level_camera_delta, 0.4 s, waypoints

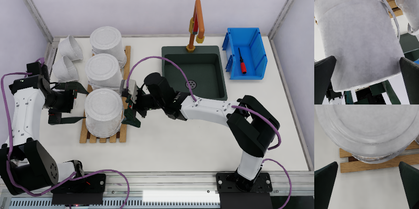R -130 795 409, -91 40 8, 10 3 99, 87. L -283 775 424, 27 92 27, 7 -30 95, 87. Camera 943, -1 88 48, 100 1 0

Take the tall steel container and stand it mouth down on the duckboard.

R519490498502501497499 L479525503500504498499
